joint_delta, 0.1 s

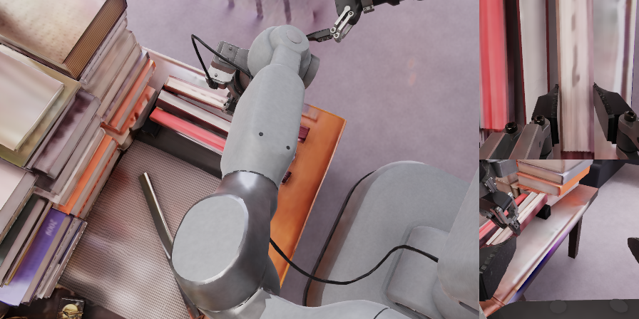R joints -92 52 36 94 26 6 -35, 416 -278 190, 76 52 -40, 57 -82 1, 100. L joints 4 -90 73 -64 -133 -2 -65, 472 -92 62, 28 5 -96, 16 -99 -1, 27. Camera 289 194 965, 11 -20 -97, -88 -48 0

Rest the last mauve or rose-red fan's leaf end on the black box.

L505499491501510503498473
